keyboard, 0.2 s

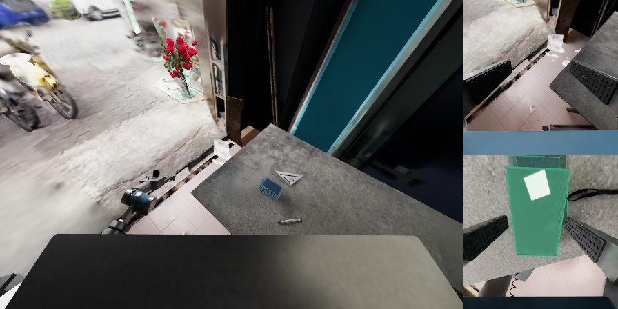R 580 1125 -70, 1 100 0, 46 0 -89, 91. L -387 801 510, -1 70 72, 100 1 0, 93. Base. Camera 1166, 0 77 64, 100 0 0

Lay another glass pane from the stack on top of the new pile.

-
